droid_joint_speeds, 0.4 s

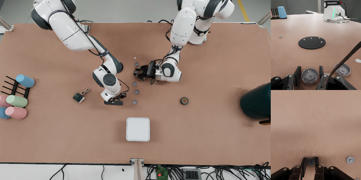R joints 24 45 13 -94 -13 138 47, 547 -122 13, 0 0 -100, -5 -100 0, 23. L joints -51 44 12 -120 -108 108 161, 326 10 14, -29 -89 -35, -95 31 0, 43. Camera 855 22 1061, -33 -1 -94, -1 100 -1

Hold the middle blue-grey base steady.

[0.00, -0.01, 0.00, -0.01, 0.00, 0.00, 0.00, 1.00, 0.00, -0.05, 0.01, -0.04, 0.02, -0.01, -0.01, 0.29]
